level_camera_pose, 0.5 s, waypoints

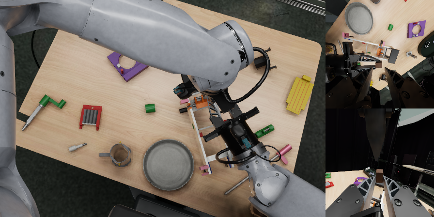R 118 757 263, -47 -7 88, 87 -17 46, 15. L 110 704 261, 12 98 14, -47 -7 88, 29. Camera 937, 0 96 29, 100 0 0
R530689316453493588587483546015 L528676315512598514453493588029

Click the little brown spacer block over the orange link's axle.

R529689316452493588587483546000 L528684316511598516452491587029
